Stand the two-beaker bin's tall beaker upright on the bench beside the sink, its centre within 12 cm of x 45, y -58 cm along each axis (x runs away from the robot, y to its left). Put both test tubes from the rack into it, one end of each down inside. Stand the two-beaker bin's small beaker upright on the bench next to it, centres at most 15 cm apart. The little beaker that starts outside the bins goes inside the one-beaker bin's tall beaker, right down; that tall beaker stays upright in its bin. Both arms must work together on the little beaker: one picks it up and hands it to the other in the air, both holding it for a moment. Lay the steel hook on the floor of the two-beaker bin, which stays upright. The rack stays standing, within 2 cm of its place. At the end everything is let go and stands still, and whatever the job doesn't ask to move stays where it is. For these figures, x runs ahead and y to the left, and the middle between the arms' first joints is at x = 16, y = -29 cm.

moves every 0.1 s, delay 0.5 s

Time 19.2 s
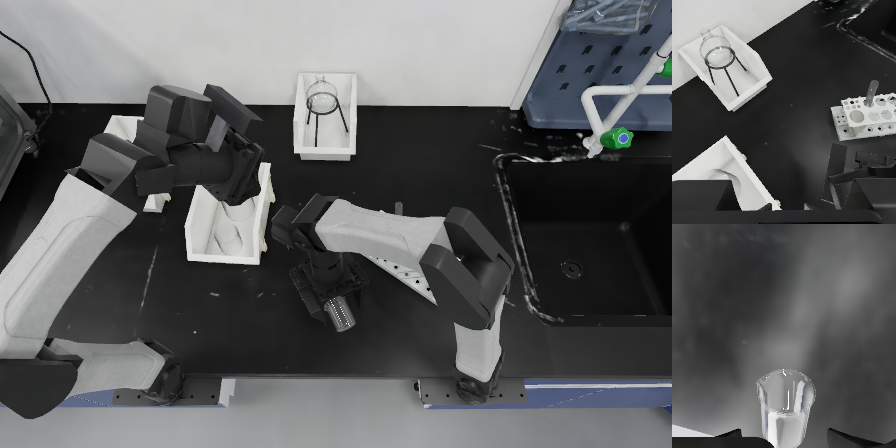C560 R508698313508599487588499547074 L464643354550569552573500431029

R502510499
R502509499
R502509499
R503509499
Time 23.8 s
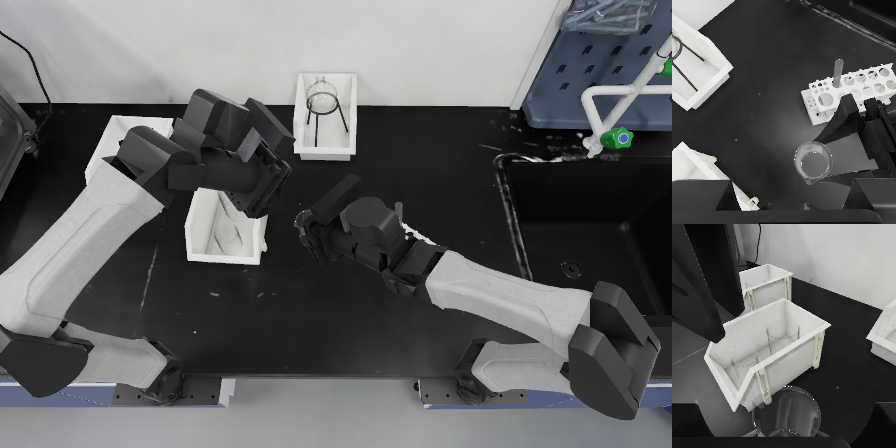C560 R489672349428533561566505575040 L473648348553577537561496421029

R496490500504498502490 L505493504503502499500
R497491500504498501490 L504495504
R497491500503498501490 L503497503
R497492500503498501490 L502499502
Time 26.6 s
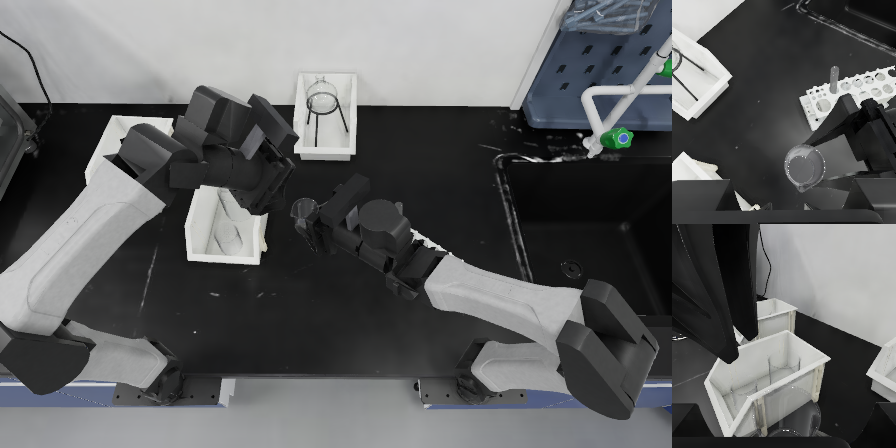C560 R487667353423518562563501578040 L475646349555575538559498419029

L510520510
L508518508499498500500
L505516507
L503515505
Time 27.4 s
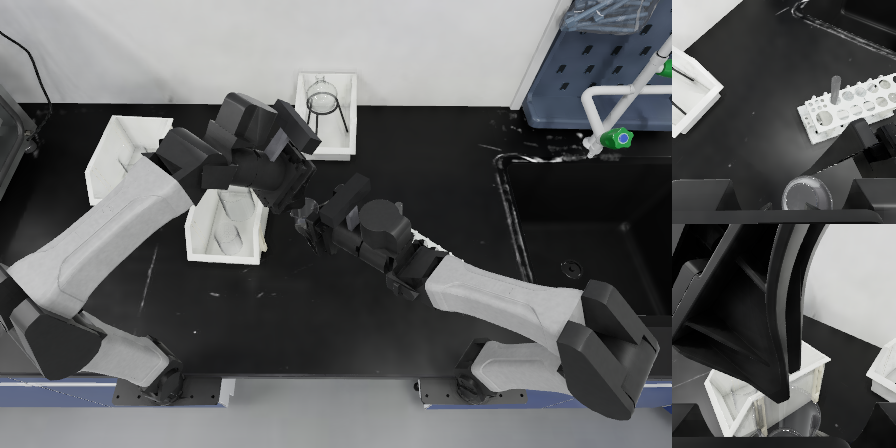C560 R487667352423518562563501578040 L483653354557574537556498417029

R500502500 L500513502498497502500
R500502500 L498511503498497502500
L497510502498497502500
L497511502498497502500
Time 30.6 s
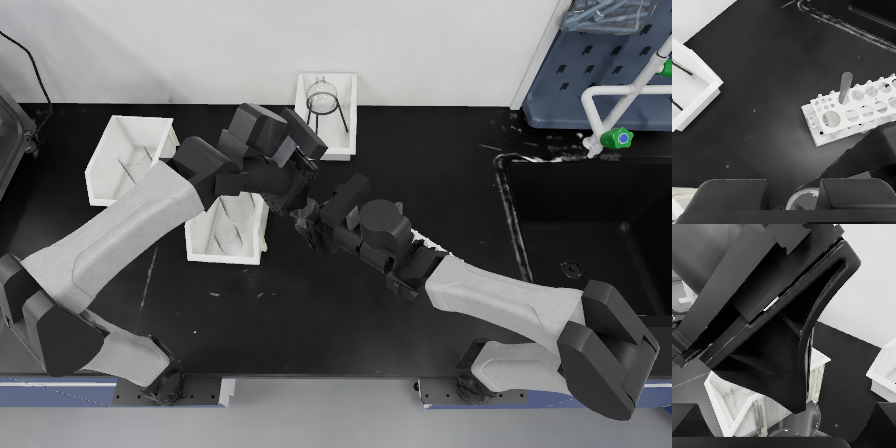C560 R487667353424518562563501578043 L485659355555574538559497419007

hold
R514504488498499498500
R529507476496499496500
R540505468496499496500
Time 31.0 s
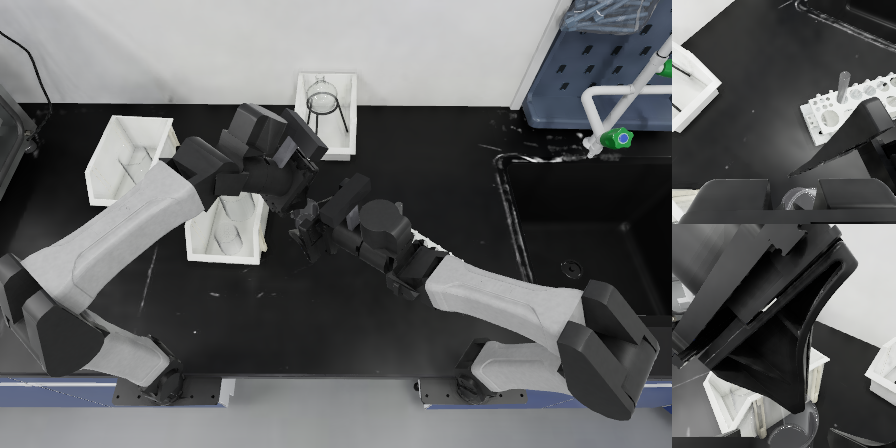C560 R487667353424518562563500577075 L485659355556574537558498418006

R544504466497499496500
R530502477498500498500
R518505486499499498500
R508511493498499497500
R506515496497500496500
R505514496497499497500
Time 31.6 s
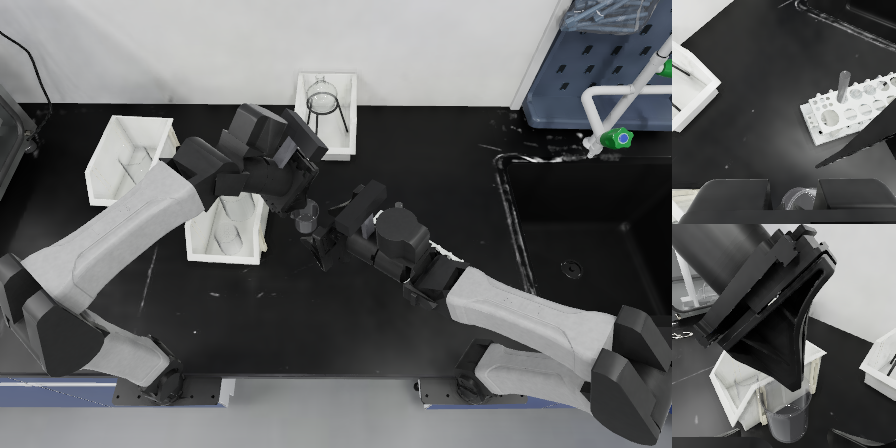C560 R494664347424517562563500577075 L485659355555574537558498418006

R505512497498500497500
R505511497
R504511497
R504510498
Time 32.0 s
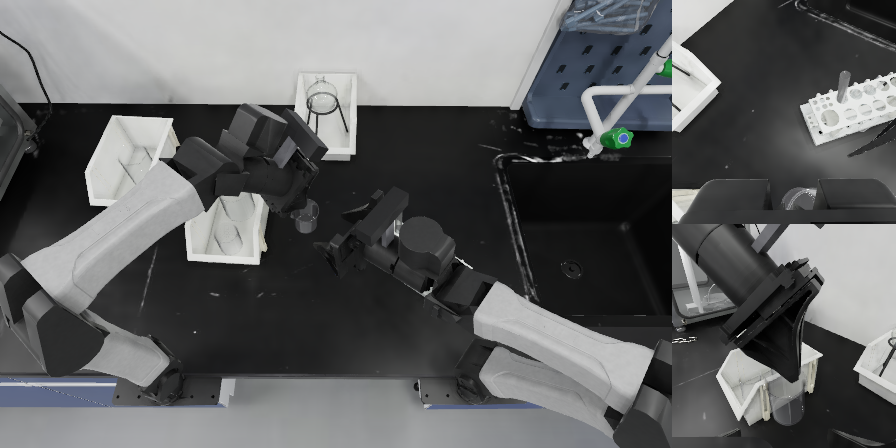C560 R499661343423515562563500577075 L485659355555574537558498418006

R503505499
R501501499
hold
hold
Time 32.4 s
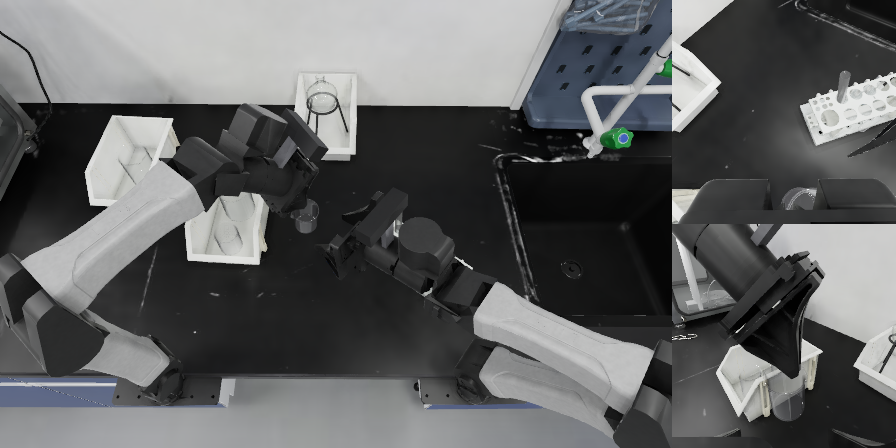C560 R499662343424516562563500577075 L485659355555574537558498418006

hold
hold
R499495502500500501500 L484499501499494500495
R497490503501501502500 L467498502498488499495
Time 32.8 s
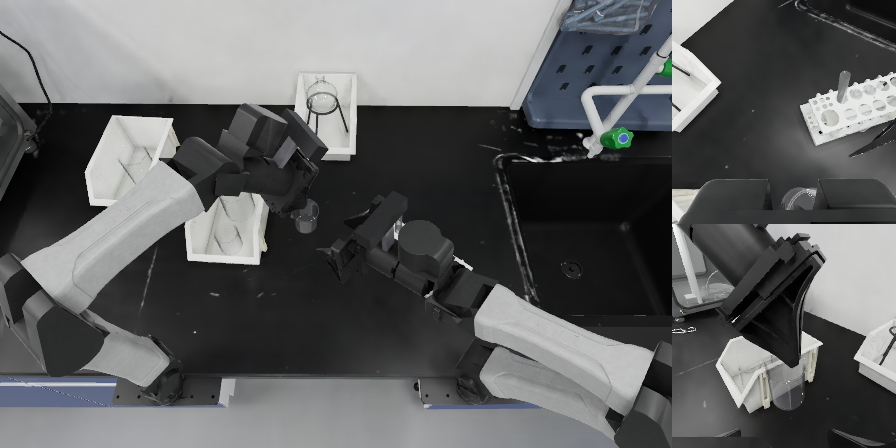C560 R500664342424519562563500577075 L485659355555574537558498418006

R490494507498502499463 L446499508497481499495
R484497511495504497463 L432498515496475500495
R468502520491506492476 L427497522496473500495
R457504525488507489500 L428498526495473500495
R450501527487507488509 L426501525493473501495
R451500528488508488500 L425501522493472501495
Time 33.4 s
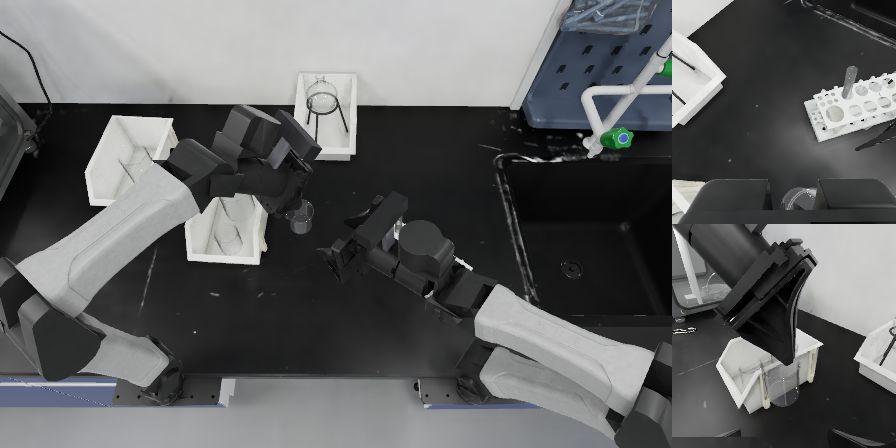C560 R500664342424519562563500577068 L480659356554575539562497422006

R456497525489508489500 L426496521493472500495
R459497523489508489500 L428494523494472500495
R461500522489508489500 L426495526495472500495
R462504521489507489500 L424498526496471500495
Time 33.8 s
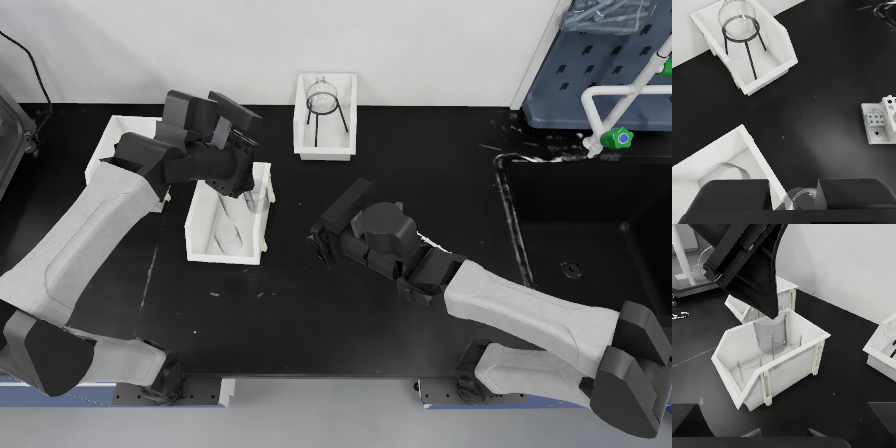C560 R490668346427533560564500577038 L456657366541574553582496443006

R464511520489507489500 L421500529497470500495
R465516518489507488500 L420501532499470500495
R466518517490507489500 L421505532499471500495
R467519516491506490500 L423508531499471500495
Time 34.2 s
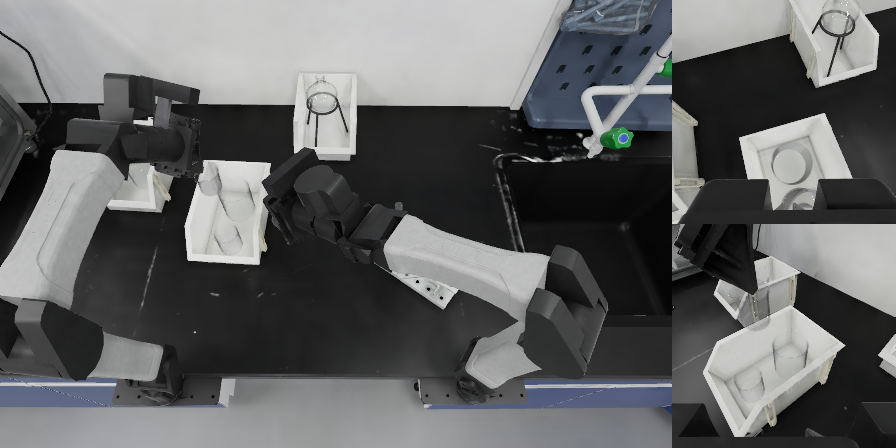C560 R475666354434547559567500574036 L431655374524575562595494471006

R471520514493505492500 L433510528499475499495
R475520513494505493500 L443512525499479499495
R480519511496504495500 L462512516498486499495
R483516509498503498500 L477512510497492499495
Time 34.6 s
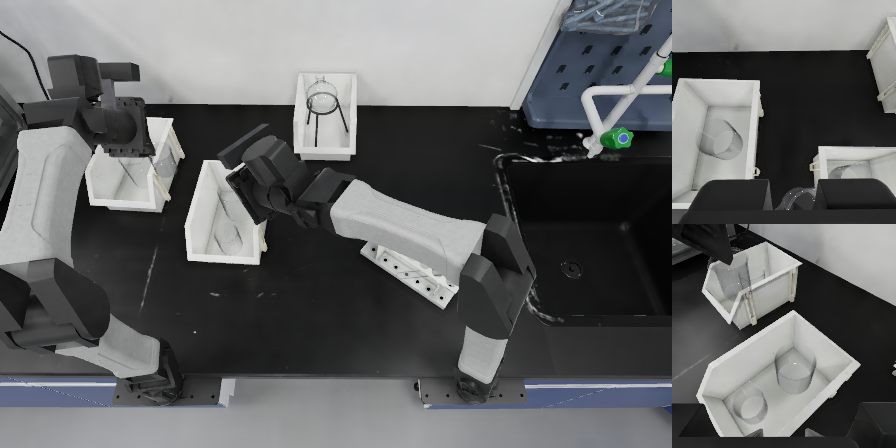C560 R463667362441558556570501572036 L406655383505576565600493501006

R489511505 L488507507498496500495
R492506503 L492503506
R492502503 L493501506
R491501503 L493501506
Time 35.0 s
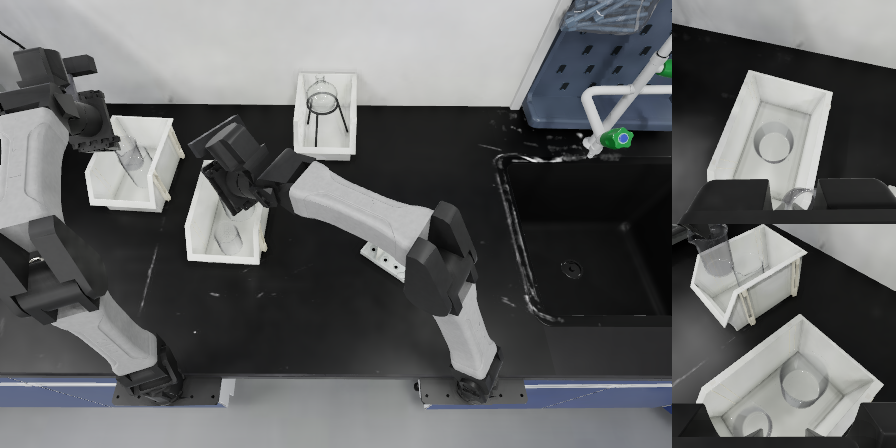C560 R453671367447565554571500570036 L386660389490579561597493525006

R491501503 L493501506
R491501503 L493501506
R493503502 L494501504
R497504501 L496502501
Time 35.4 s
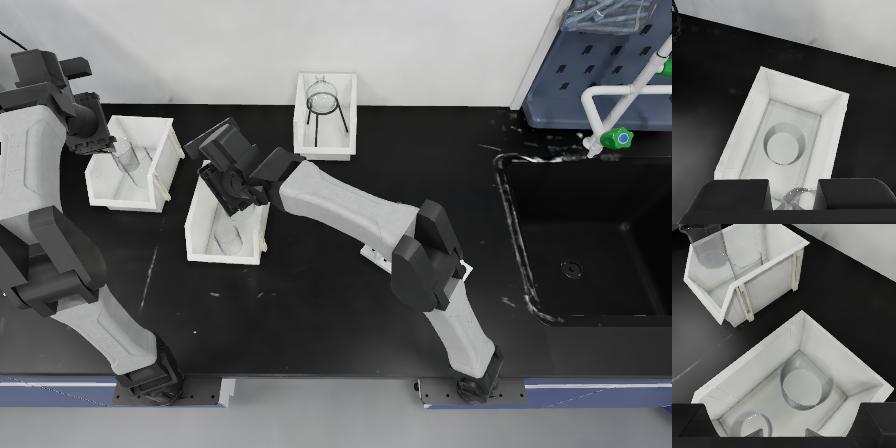C560 R452674368448567553571500570036 L383662390489580559596492528006

R499503501 L497501500
hold
R500499502
R499498501
R499499501 L501501499
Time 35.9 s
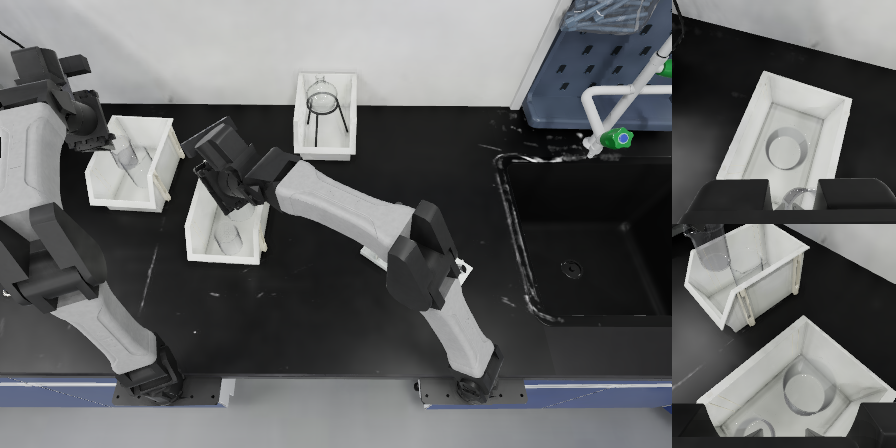C560 R450674368448567554572500569036 L382662391488580559595493529006

L501501499
L501501499
L501501499
L501501499
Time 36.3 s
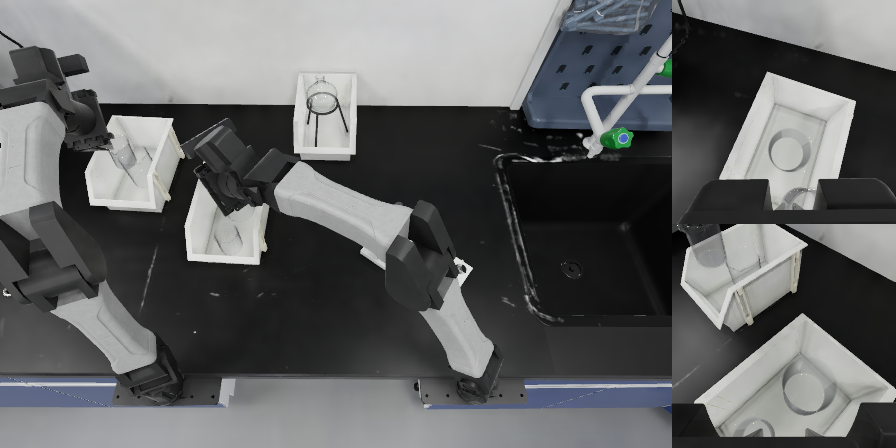C560 R450674368449567554573500568036 L381662391487580559595493530006

L501501499
hold
L501501499
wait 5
L497503509
L493504518
L487507530
L484509536
L488506526
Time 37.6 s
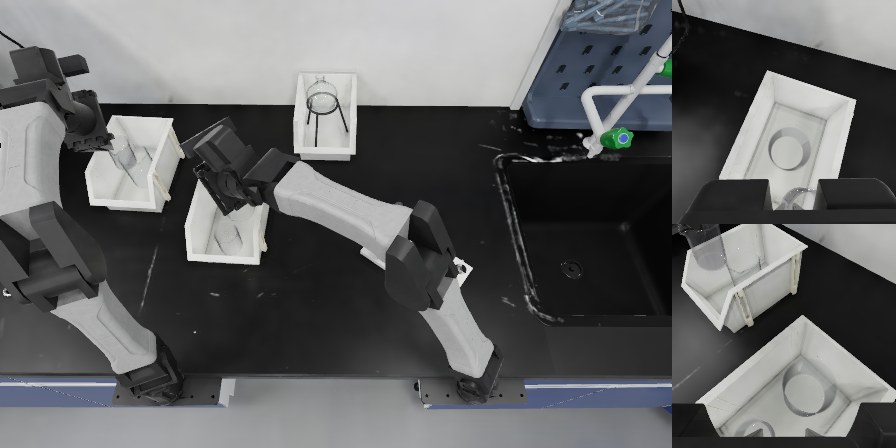C560 R450674368449567554573500568036 L382662391487580559595493530006

L490508521
L491510517500499500495
L492511515
L494514509
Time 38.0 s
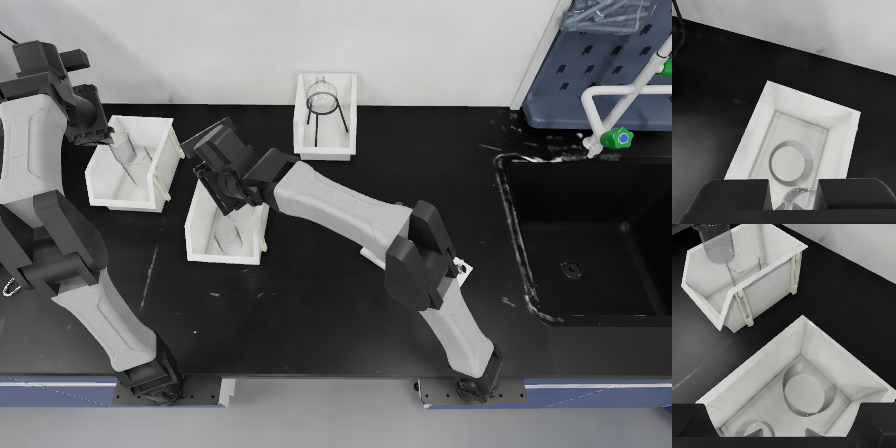C560 R450674368449567554573500568036 L379664398487580559595493530006

L496509505
L497504504
L496511504
L496518504
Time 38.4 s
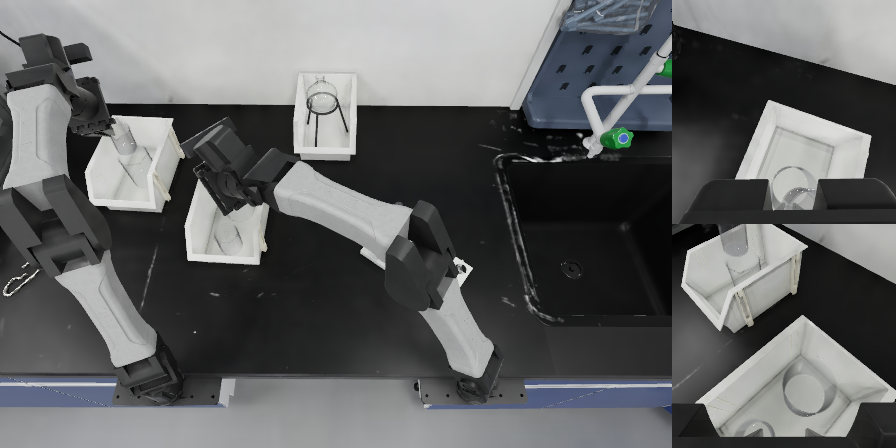C560 R450674368449567554573500568036 L376667406487580558595493530006

L496523504
L495520505503499501495
L494515507505499502495
L494511508506500502495
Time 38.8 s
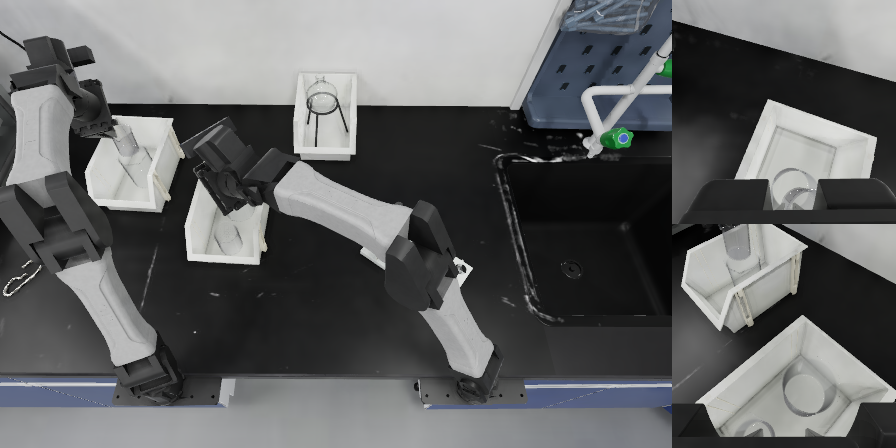C560 R450674368449567554573500568036 L376669406488581557595493530006

L494507508506500502495
L495503507507500503495
L495501508507500503495
L497503506506500503495
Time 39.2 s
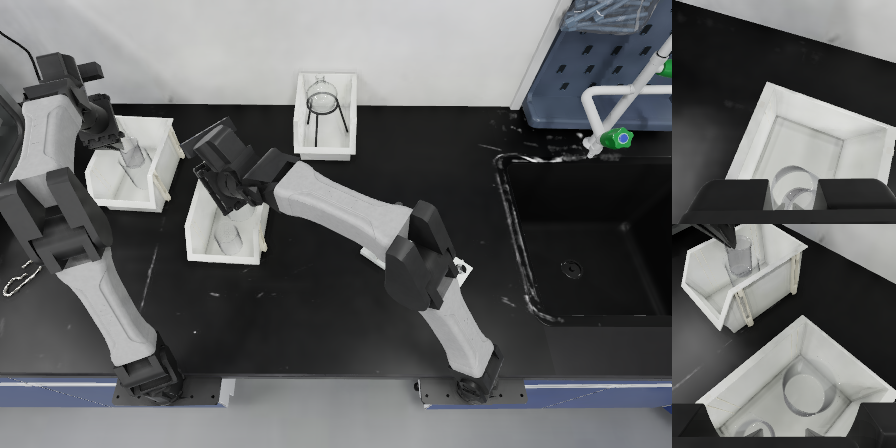C560 R450674368449567554573500568036 L376679405489584554595493531006

L497497506506500503495
L497496506507500503495
L498497505506500502495
L499498504506500502495
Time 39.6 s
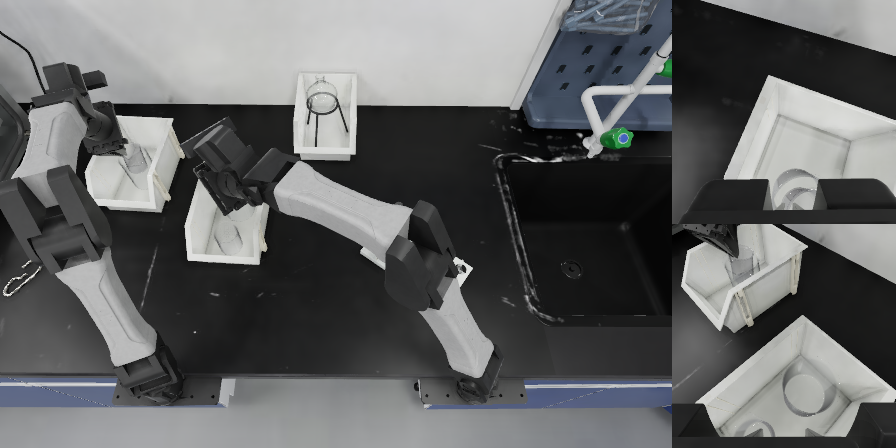C560 R450674368449567554573500568036 L375684405489583554595493531006

L498494504506500502495
L498492504506500502495
L499491503505500502495
L499491502505500502495
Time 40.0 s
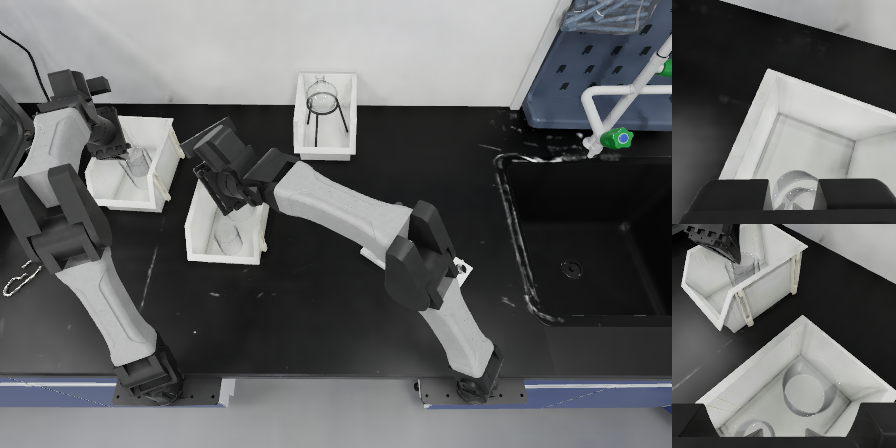C560 R450674368449567554573500568036 L375688406489583554595493531006

L499491502505500502495
L499491502505500502495
L499491501504500502495
L499492501503500501495
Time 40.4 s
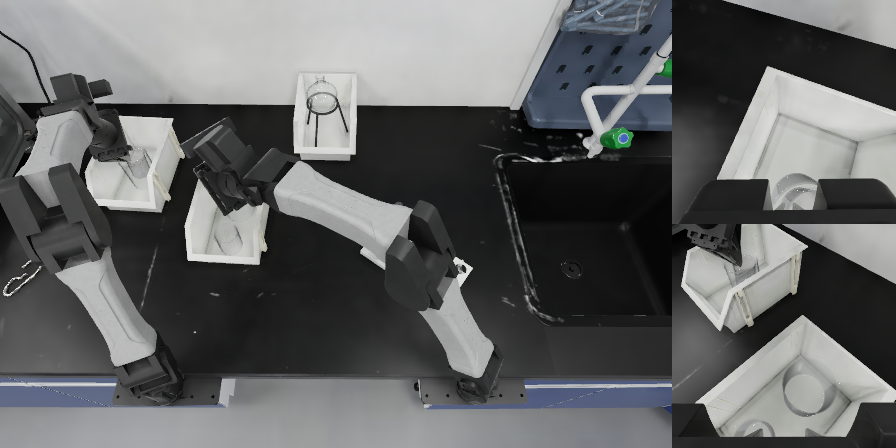C560 R450674368449567554573500568036 L375689406488583555595493531006

L499492501
L499492501
L499493501
L499495501
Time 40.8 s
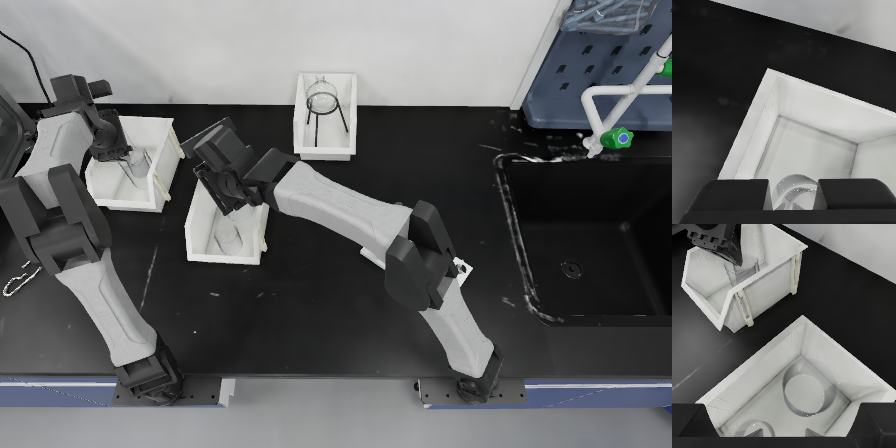C560 R450674368449567554573500568036 L375689406488582556595493531006

L500498501
L500500500
hold
hold
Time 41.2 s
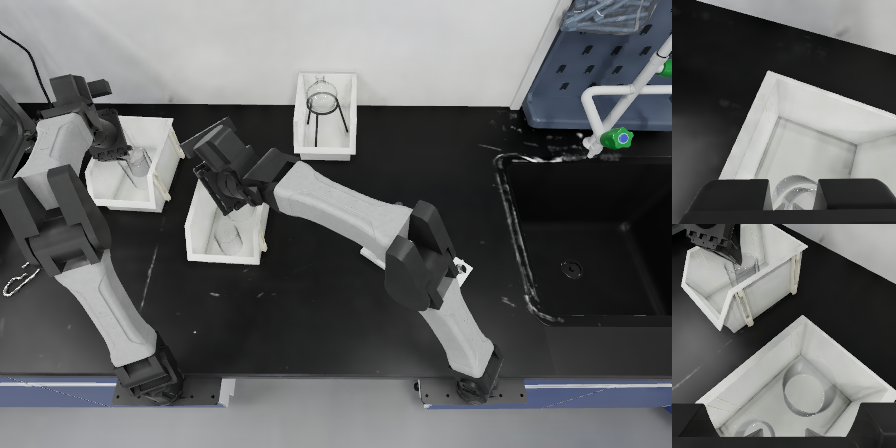C560 R450674368449567554573500568036 L375688407487581557595493531006

L500501500500500500514
L500501500500500500508
L500501500500500500508
L500501499499500500495
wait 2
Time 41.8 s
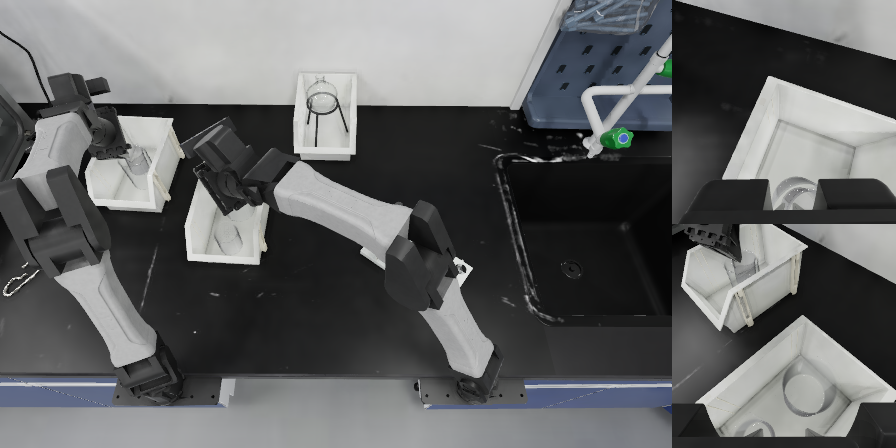C560 R450674368449567554573500568036 L375687407487580558595493531006

hold
hold
hold
hold
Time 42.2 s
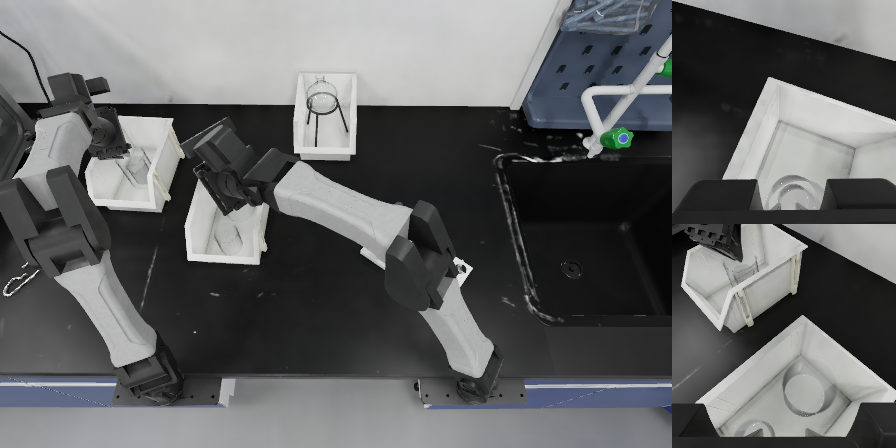C560 R450674368449567554573500568036 L375687407487580559595493531013

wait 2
R494508507 L500493500
R487517513 L500484500
R481525519 L500474500
R480523520 L500472501
R482514520502500501500 L501478498
R487498517503500503500 L502490495497500499500
R500500500500500500500 L500500500500500500500
R500500500 L500500500
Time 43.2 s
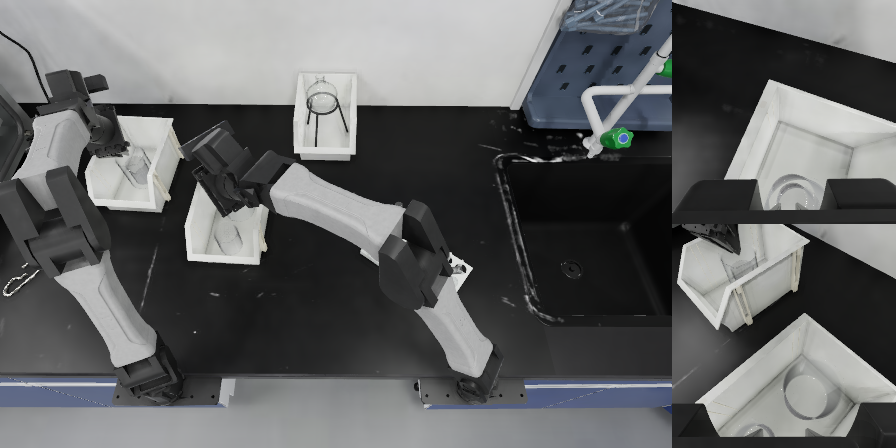C560 R448679370450568554573500568036 L375683407487580559595493531013

R507502496
R506497497
R503488499
R502487499
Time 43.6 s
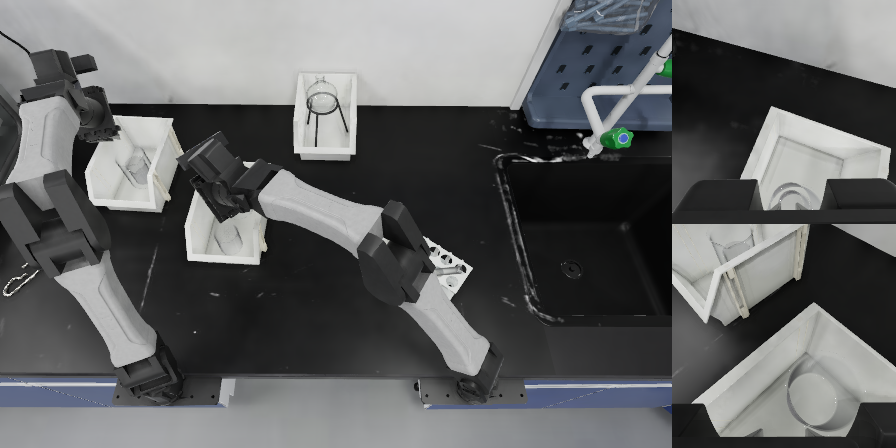C560 R444687372451569553573499569036 L374674409486577562595493531013

R502487499
R502487499
R502487499
R502487499
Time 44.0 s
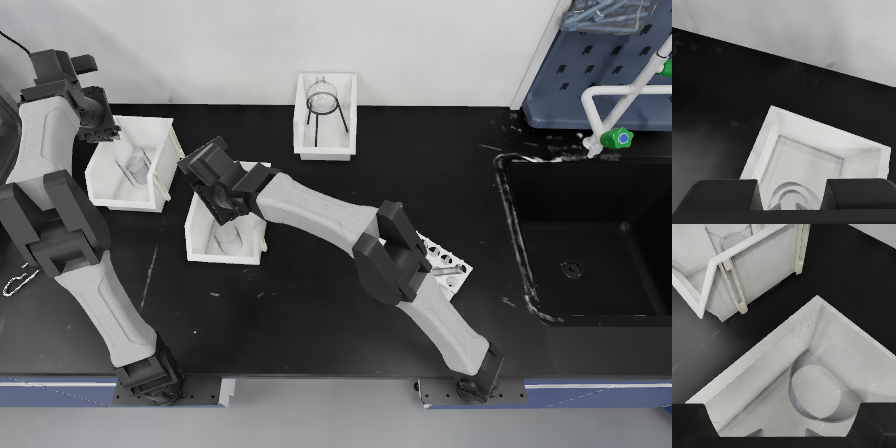C560 R444691372452571552573499569036 L374674409486577562595493531013

R502488499 L500502500
R502488499 L500503500
R502490500 L500503500
R501494500 L500504500
L500504500
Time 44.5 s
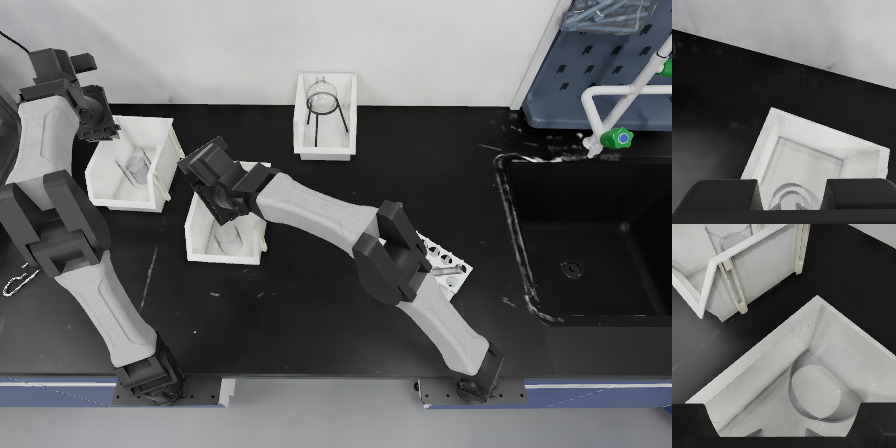C560 R444691372452571552573499569036 L374673409485577562595493531013

R501503500 L500504500
R501504500 L500503500
R501504500 L500503500
R495484502502492503500 L505487489
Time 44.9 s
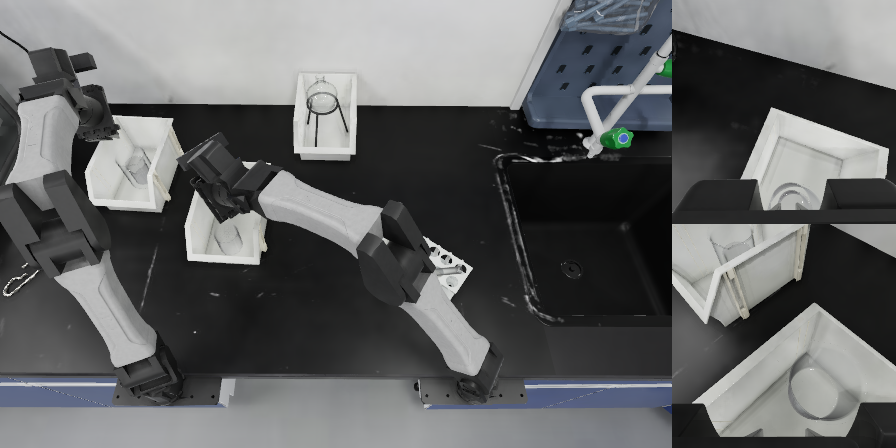C560 R444687372451569553573499569036 L374673409485577562595493531013

R489464504505483507500 L509471479
R488471512507477507500 L511470474497500499500
R488478522508475508500 L512467473498500499500
R494485522506482506500 L508473483
R498490519505489504500 L505484491
R495492511504493503500 L503490496
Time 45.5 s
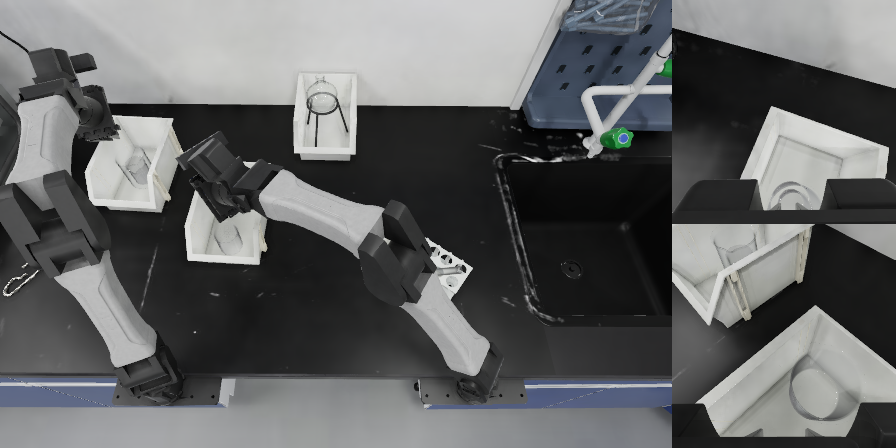C560 R444687371449569551571499571036 L374673408486578561595493531013

R491493505503495503500 L502492497
R490493503503496503500 L502492497
R490493504503497503500 L502492497
R491494504503498503500 L502492497
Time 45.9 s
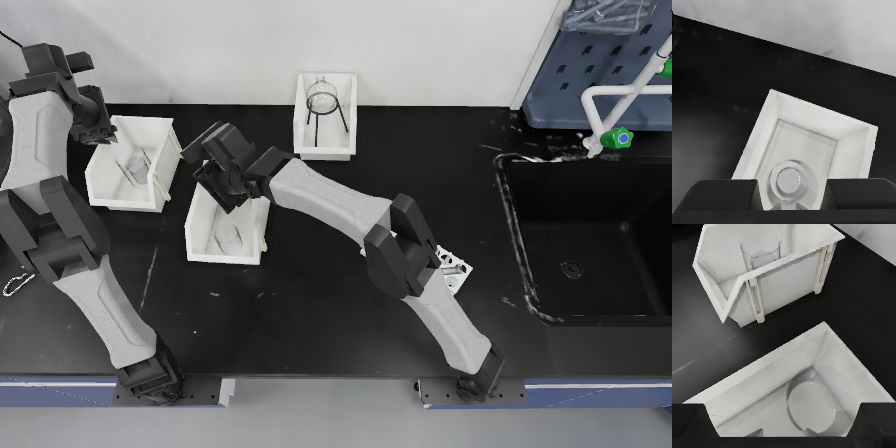C560 R445685377440567543558500582036 L376669402487581558595493531013

R491494504503498503500 L502492497
R492496503502498503500 L502492497
R493499503 L502492497
R495502502 L502494498
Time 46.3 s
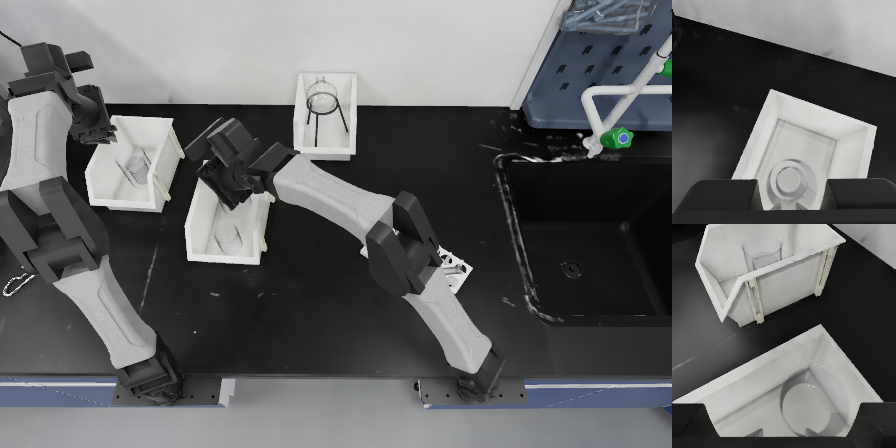C560 R445684378438567541555500583036 L376669402487581558595493531013

R497505501 L502498498
R499508501 L501502499
R500509500 L501505500
R501509500 L501505500
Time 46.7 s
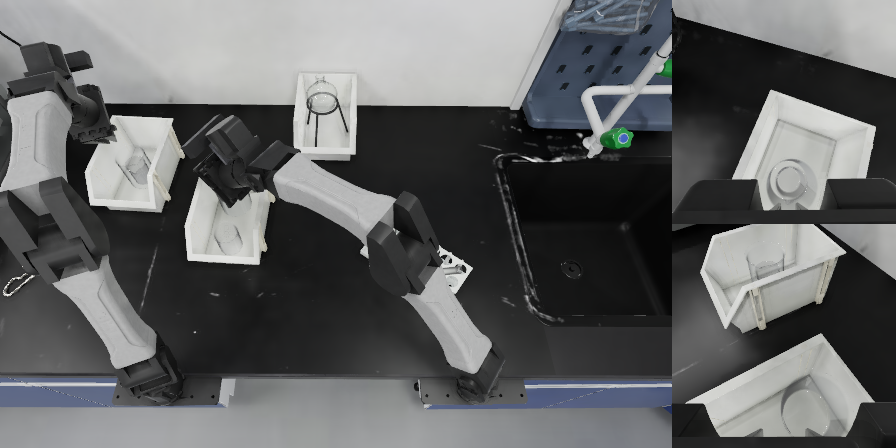C560 R444682378436565541554499584036 L376668402487580558595493531013

R501507500 L501504500
R501504500 L501504500
R501502500 L500502501
R501502500 L500501501
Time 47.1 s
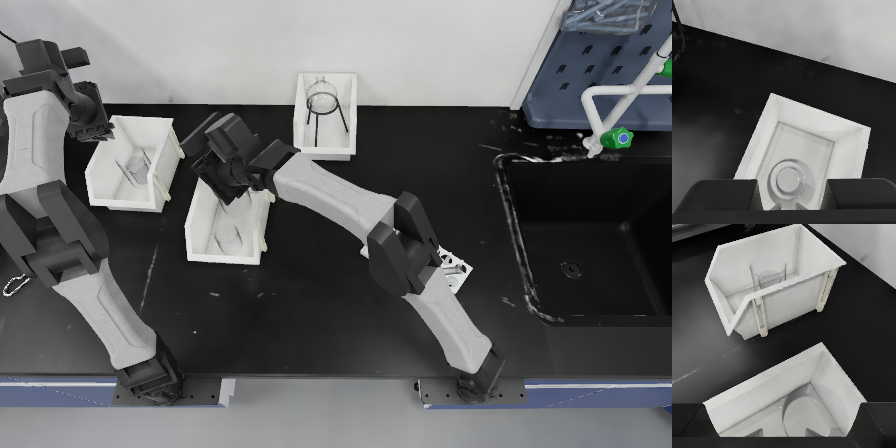C560 R443681379435563542553499585036 L377666402486579559595493531013

L500501501
hold
hold
hold
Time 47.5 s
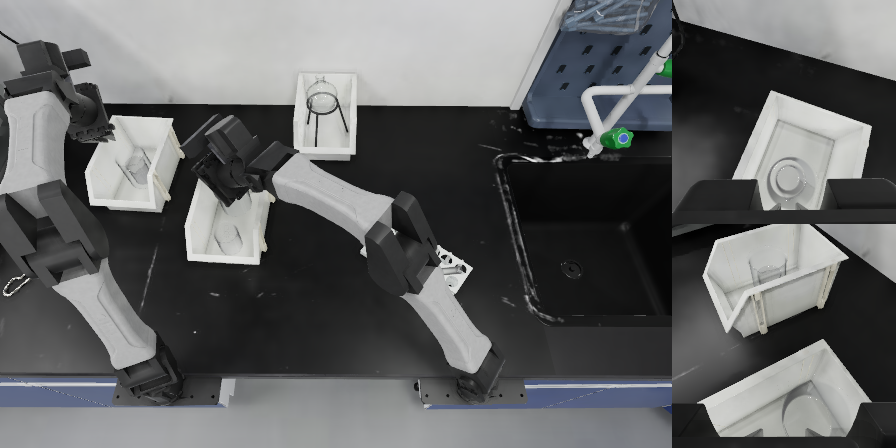C560 R443682379435564541553499585036 L377667401487580559595493531013

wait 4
R499504500
R498507501
R497509502
R496508503
R495506503
R494503504
R493501504
R492499505502500503500
R491498505502500503500
R491498505502500503500
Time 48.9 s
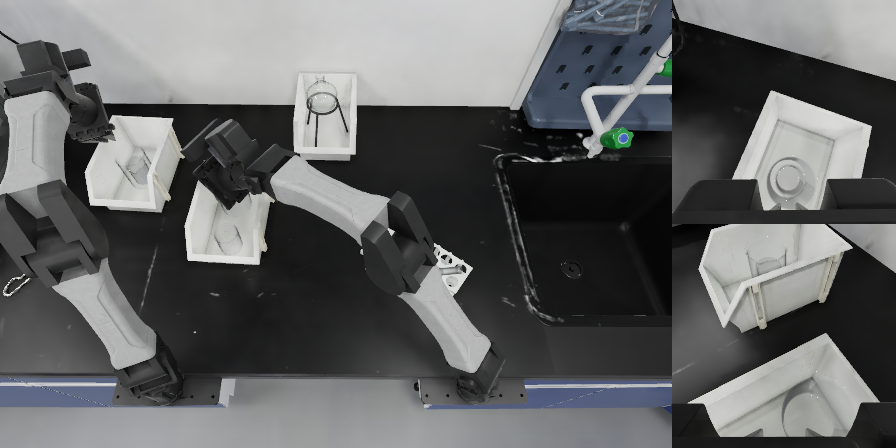C560 R442686379436566540553499585036 L377667401487580559595493531013

R491501504502500503500
R492500504502501503500
R492501503
R492503503
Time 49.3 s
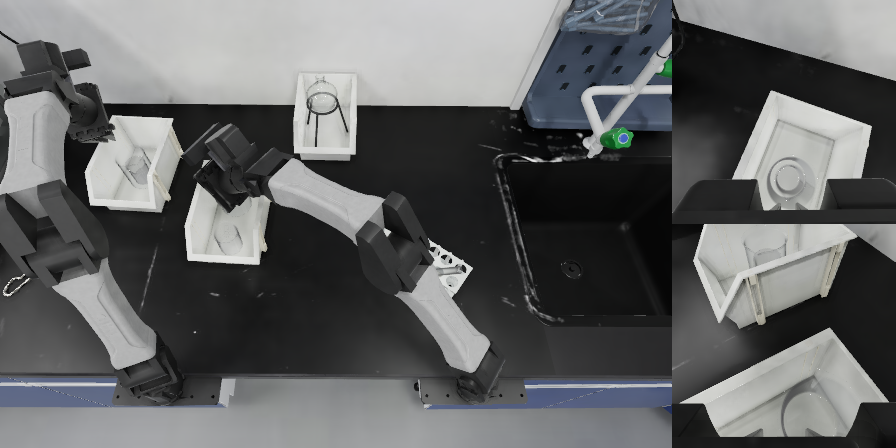C560 R442689380437566540553499585036 L377667401487580559595493531013

R492505503
R494502502
R495498501
R496496500
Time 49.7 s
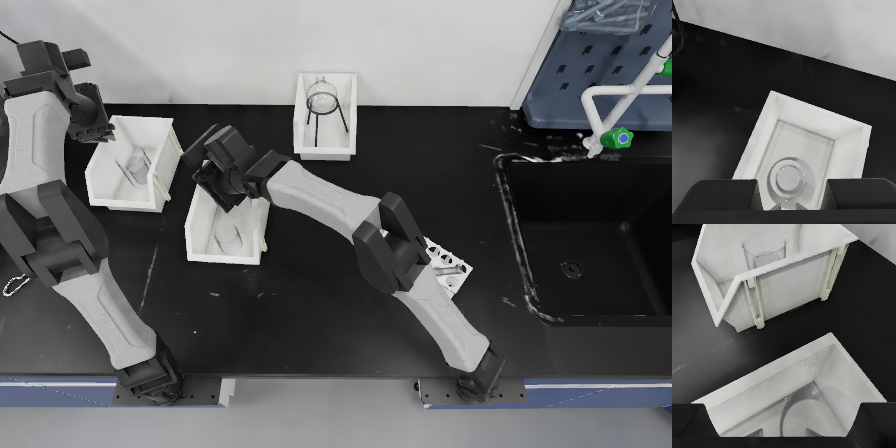C560 R440691381436565541553499585036 L377667401487580559595493531013

R497496500
R497496500
R497496499
R497496500
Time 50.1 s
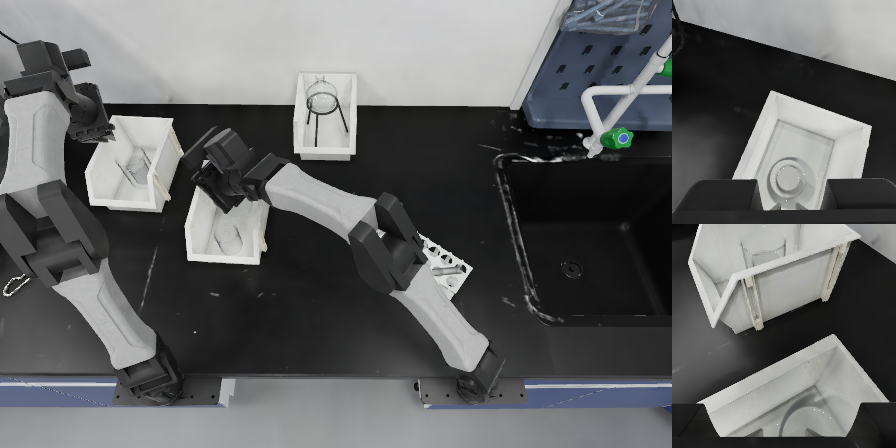C560 R439693382435564541553499585036 L377667401487580559595493531013

R498496500
R499497501
hold
hold
hold
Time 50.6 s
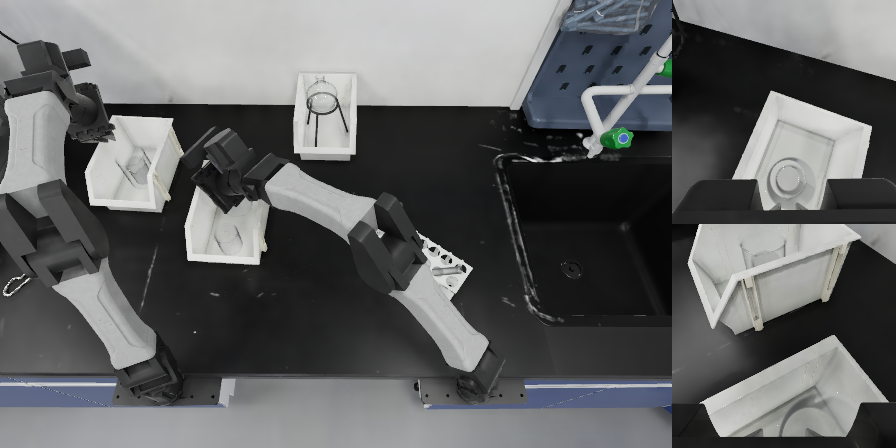C560 R438693382435564541553499585036 L377667401487580559595493531013

R501502499
hold
hold
hold
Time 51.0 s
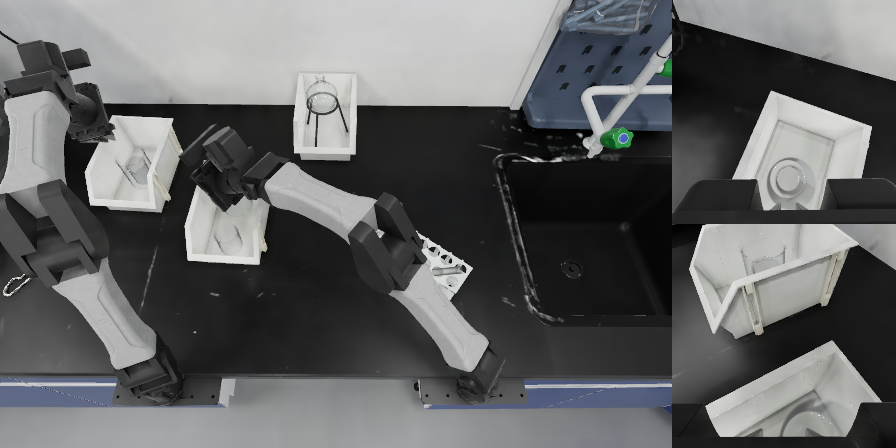C560 R438692382434563542553499585036 L377667401487580559595493531013

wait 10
R501501499499499499464
R501501499500499499464
R500501499499499499478
R501501499499500499494
R501501499499499499494
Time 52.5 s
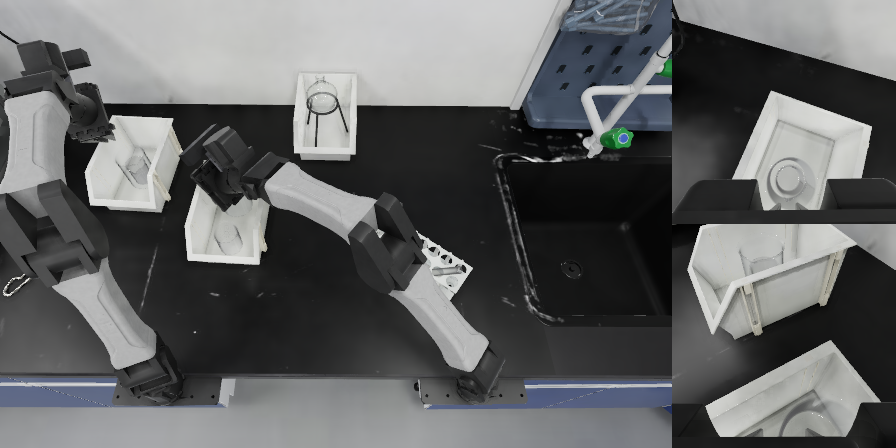C560 R438692382435563542554499584036 L377667401487580559595493531013

R501501499499499499494
hold
hold
hold
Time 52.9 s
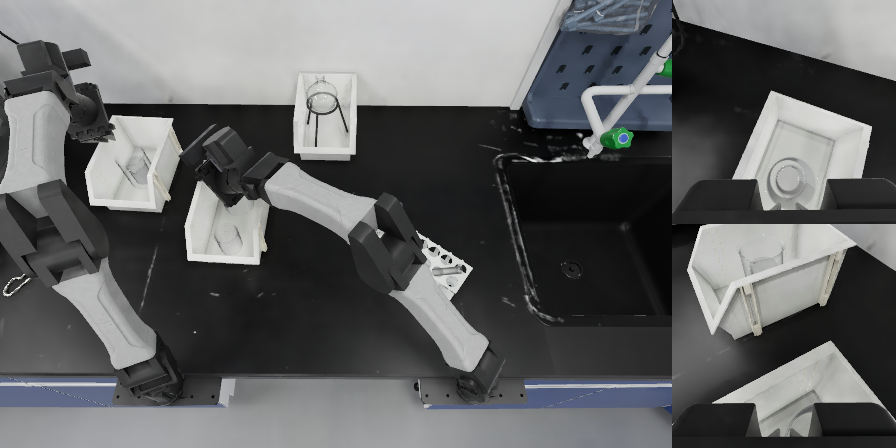C560 R438692383435563542554499584007 L377667401487580559595493531013

hold
hold
hold
R506471497508500498494
R513441494515501495494
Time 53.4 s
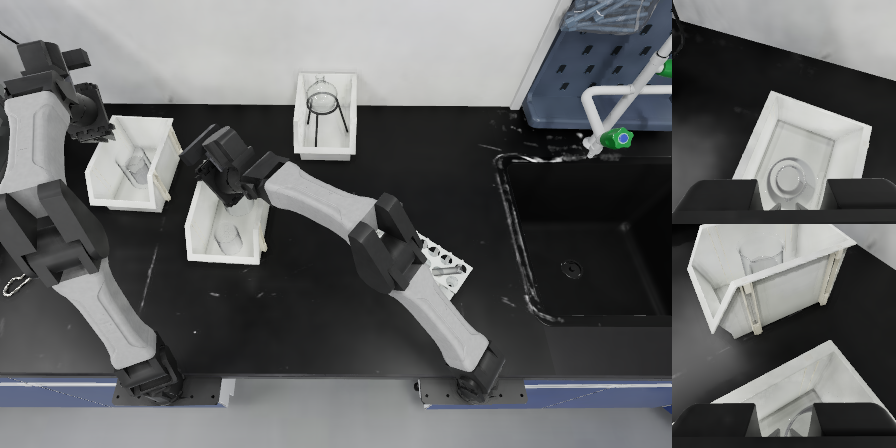C560 R438692382435563542554499584007 L377667401487580559595493531013

R515426491517501495494
R516410489517501498494
R511395493516501507495
R509387499515502513495
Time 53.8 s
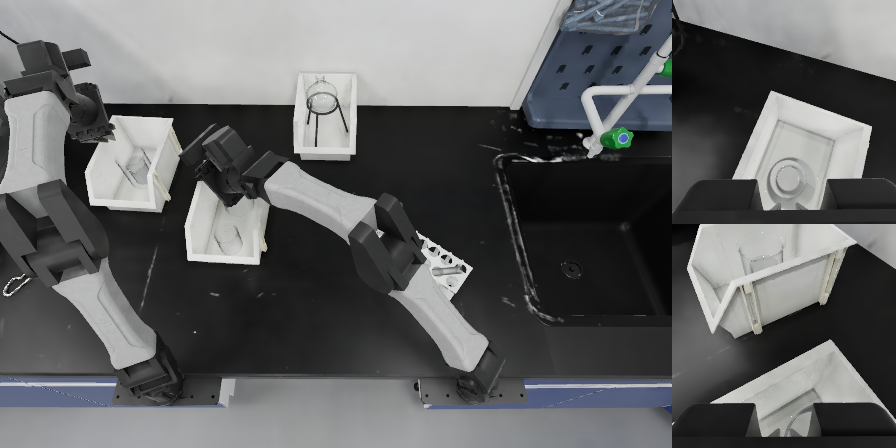C560 R438692382435564542554499584007 L377667401487580559595493531013

R509389505515504516495
R510396507515505517495
R522408509513510514495
R533416512511515512495
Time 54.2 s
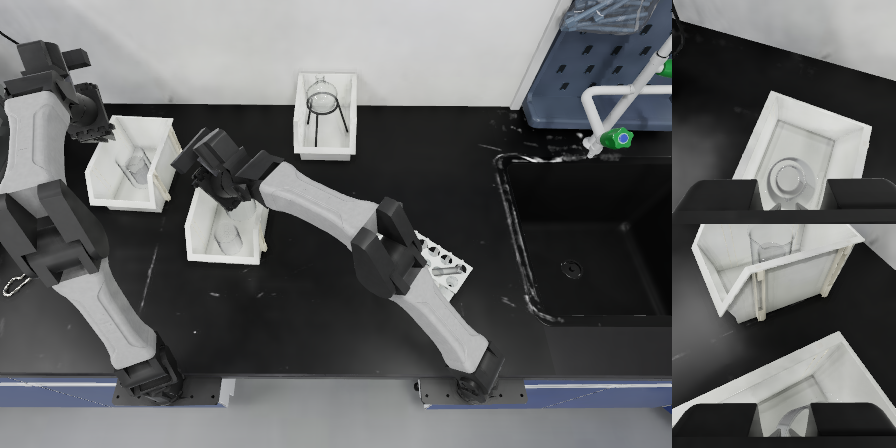C560 R441687378442568544551489585005 L377667401487580559595493531013

R555420521509525511495
R574423530507535511495
R591431535506541510495
R599439536505544509495
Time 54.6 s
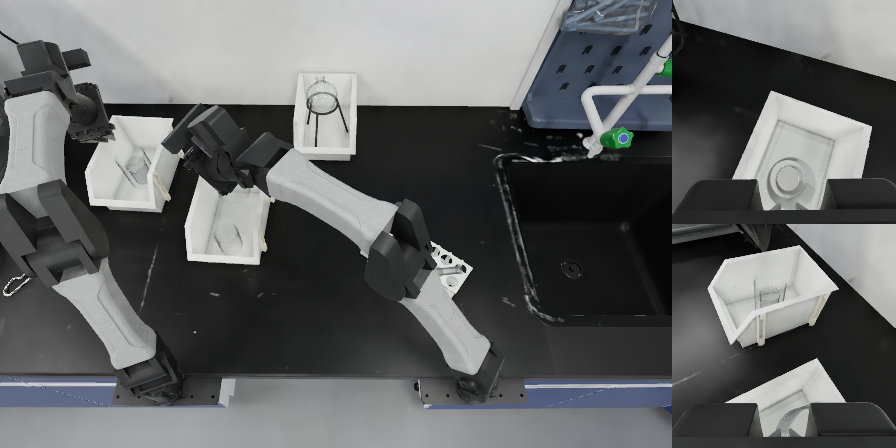C560 R442668378438561549553487584005 L377667401487580559595493531013

R601453527504543507495
R598463518502542506495
R596473511502539505495
R594476508502538505495
